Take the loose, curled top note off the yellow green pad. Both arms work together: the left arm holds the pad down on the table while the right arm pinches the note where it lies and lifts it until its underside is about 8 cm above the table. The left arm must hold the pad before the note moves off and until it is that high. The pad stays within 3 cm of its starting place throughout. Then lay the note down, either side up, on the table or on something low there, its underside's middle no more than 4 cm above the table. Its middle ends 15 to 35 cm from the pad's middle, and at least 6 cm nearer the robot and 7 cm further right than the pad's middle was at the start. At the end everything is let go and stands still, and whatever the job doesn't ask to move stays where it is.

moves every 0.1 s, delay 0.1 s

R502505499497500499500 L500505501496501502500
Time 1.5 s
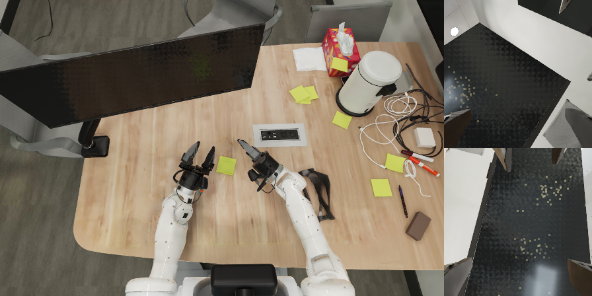C565 R516733368425472560496411454080e583743253 L485732363543459581559580509080e448748232

R503509498495500498500 L500510502491503505500
R506513497492500496500 L499513502487504508500
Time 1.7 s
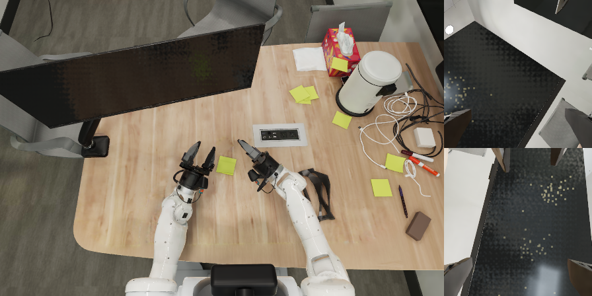C565 R516734368425475561495410457080e583743252 L485735363546467582556583502080e446748232

R507516496490499496500 L499515503485504509500
R508517495490499496500 L500515503485504509500
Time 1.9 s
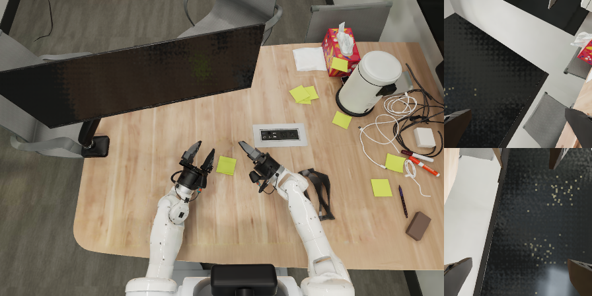C565 R518737368424482562493407464080e585742251 L485738364551480584551586490080e443747231

R507518495490499495500 L500514503486504509500
R507517494491500495500 L500513503486504509500
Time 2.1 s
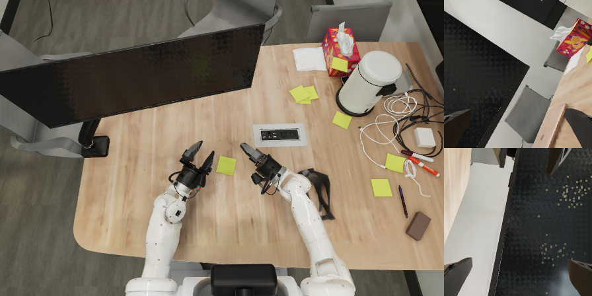C565 R519741367423489563490405471080e586742249 L486743364554493584544587478080e441747232

R507517494491500495500 L501513504485504509500
R506518493490499496500 L502513505485505509500
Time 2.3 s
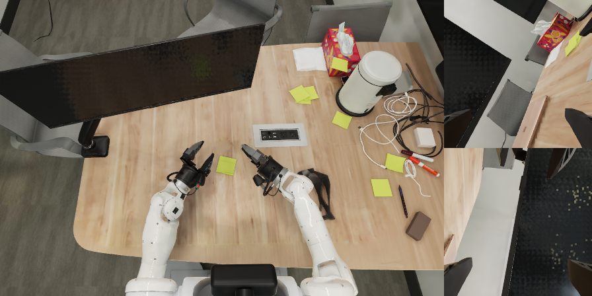C565 R520745366423496564486404478080e587742248 L486747365557507582538586467080e438746234

R506517494490499496500 L503512505485505509500
R506517494490499495500 L503512505486504509500
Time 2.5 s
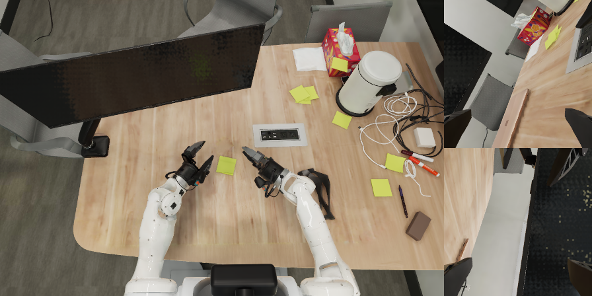C565 R521749365422503563484402485080e589741247 L486750366559521578530584455080e436745237

R506516494490500495500 L504511505486505509500
R505516495490500496500 L505513505485505509500
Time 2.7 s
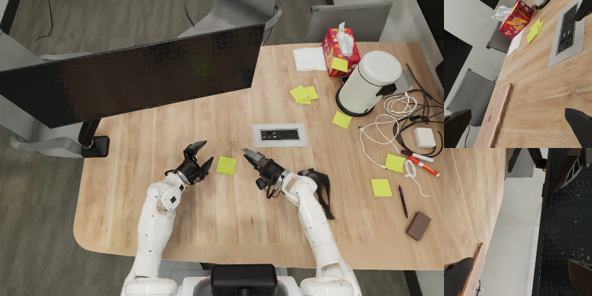C565 R523752364423511563480402492080e589741246 L487753366560533573523580445080e434745242

R504517494490499496500 L504513506485504509500
R505517494491499496460 L505513505485504509500
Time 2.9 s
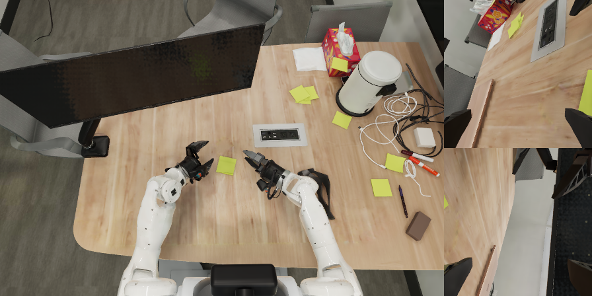C565 R524757362423519560477403501073e590741246 L488758367559548565514573433080e433743249

R505516495491499495460 L504513505485505509500
R504517495490499495460 L504513505485505509500
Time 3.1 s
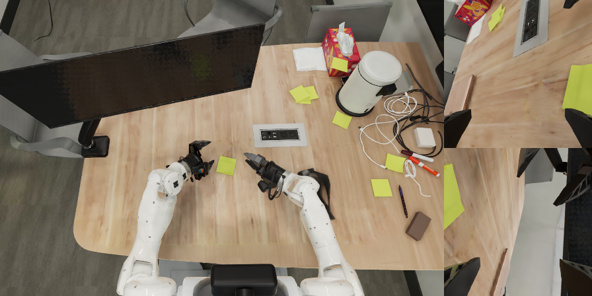C565 R524760361423525559474404507047e591740246 L489760367558557558509567426080e433742254

R503515495491500496474 L504514506485504509500
R502515496491500496487 L505514506485504509500
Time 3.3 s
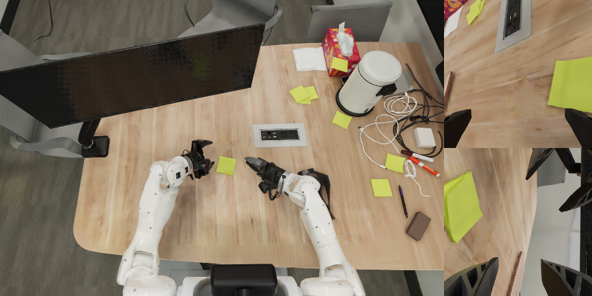C565 R525764360424533556471406515024e591740246 L490765368555569547501556417080e433739263

R501516496490499496500e509493508 L506513505485505509500
R500515497491499496500e509493510 L506513505485505509500
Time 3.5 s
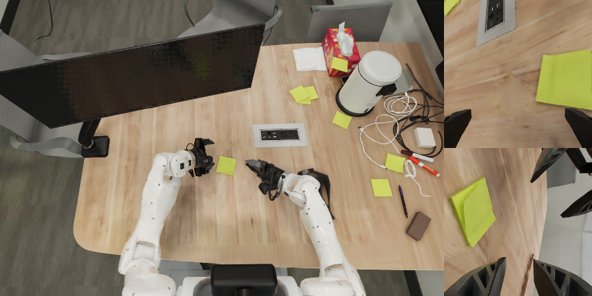C565 R524767359424537554470407521022e592739247 L491767368553576539495548413080e435737269

R503517499491499494500 L506514505485504509500
R501517499490499495500 L506514504484504509500e508474538
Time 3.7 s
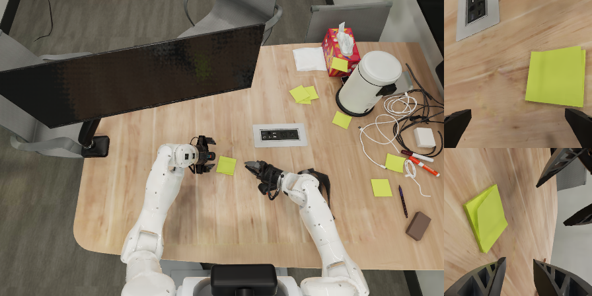C565 R525771358425544550466410527022e593738249 L492771368549583528490537408080e437733276

R499515501491500496500 L505513504485504509500e508471538
R498508502495500497500 L501507504492503506500
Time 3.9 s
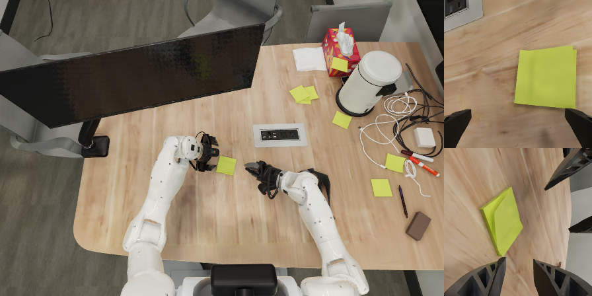C565 R525775358427550547463413533022e593738251 L493774369544588517485526405080e439728283

R496506502496500498500 L503506502492502504500
R496508502495500498500 L503509500490502505500
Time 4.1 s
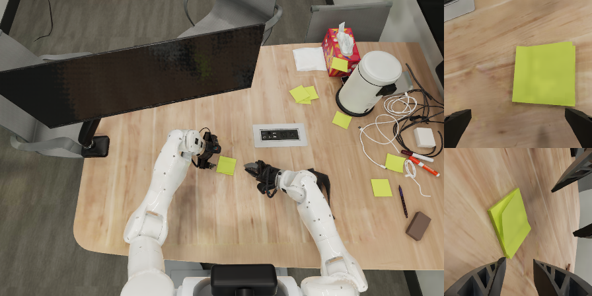C565 R525776358428552545461415536022e593738252 L493775369542590511483520404080e441724287

R495508502495500498500 L503507502492503505500e509478522
R496504502496500499500 L501505502494502504500e503480517
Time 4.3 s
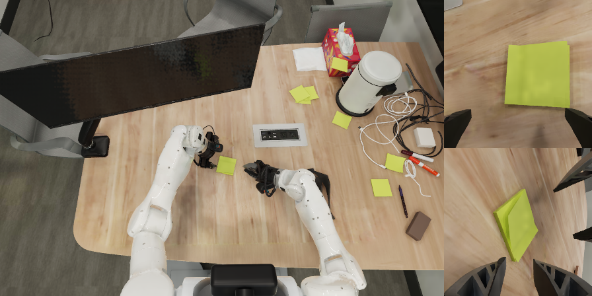C565 R524778358428555542460418540022e592738254 L495777369539592503480512403080e443720292

R496503503497500499500 L497506502495501505500
R496504503496500498500 L500506501494502504500
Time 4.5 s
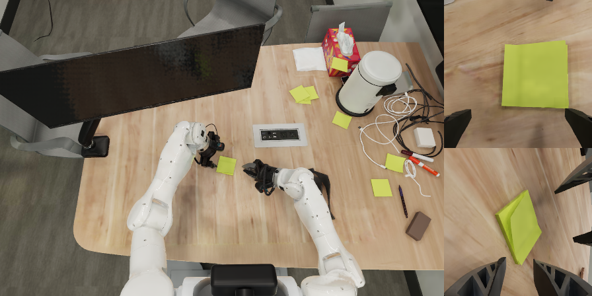C565 R523779358429557542459419541022e591738255 L494778369536593501479509403080e445717294

R494504503496499498500 L503506499493502504500
R494503504497499499500 L502505500494501504500
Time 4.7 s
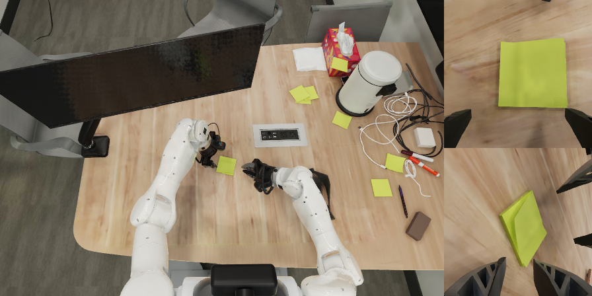C565 R522780358430559539457421544022e590738257 L495780369534594495478503403080e448715296

R496501503 L501503501497501503500e508486509
R498499502 Le500492505
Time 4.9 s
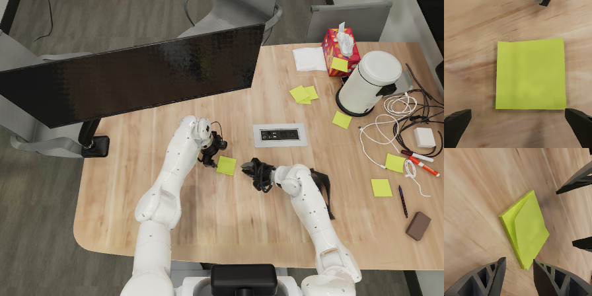C565 R522781359430560538457421545022e589738258 L497780368533594492476500403080e450712298

R499500500 L496500501
R500500500 L496500501
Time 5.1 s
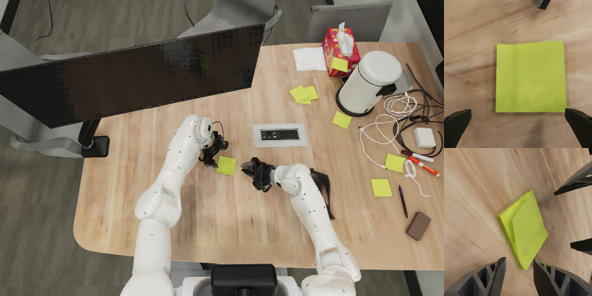C565 R522781359430560538457421545022e589738258 L496780369531595492476500403080e451711299

L498500501
hold
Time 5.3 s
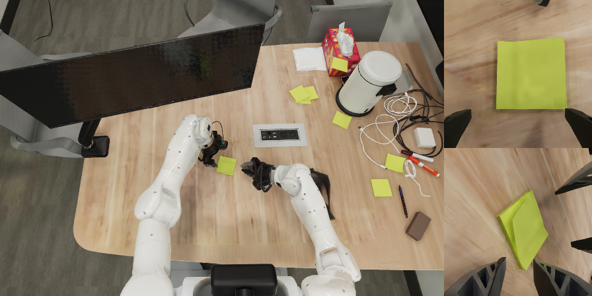C565 R522781359430560538457421545022e589738258 L496780369531595493477500403080e450711299

hold
hold
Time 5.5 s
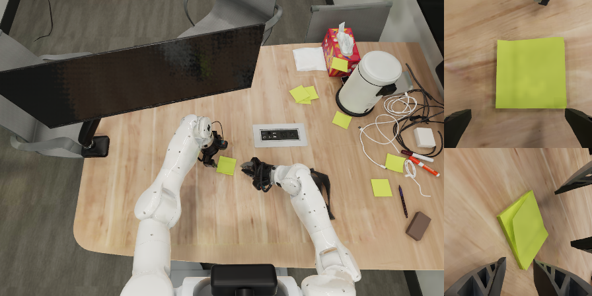C565 R521781359430560538457421545022e589738258 L495780369531595493477500403080e450712298

hold
R494500494 L500503494
R488499489 L499507489
R482503489 L502513489499499500500
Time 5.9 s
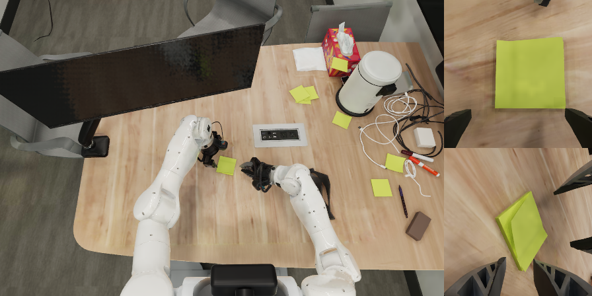C565 R520780358430560538457421545022e589738257 L495781367531595493477501403080e449713298

R483506492499499500500 L504514492
R484505495 L504512495e496501499
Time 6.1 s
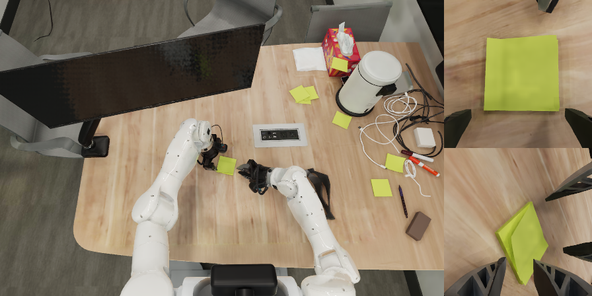C565 R516781356429560537457422545022e588739257 L496784366531595493478500403080e448714297

R492503498 L503508497e495497501
R494504501 L498506499
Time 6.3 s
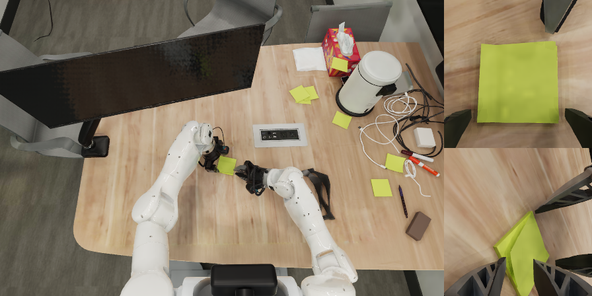C565 R514782356429560537457422545022e587740257 L497786365532594492477500403080e448714297

R495505503 L500506500
R493504503 L502507499
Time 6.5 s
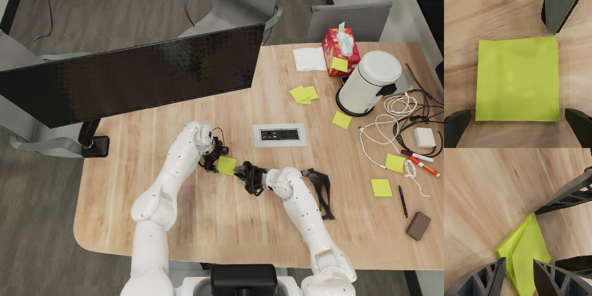C565 R513784356429561537456422545022e586740257 L496786365531595493478500403080e448714297

R494502504 L503506499
R495503504 L503506499
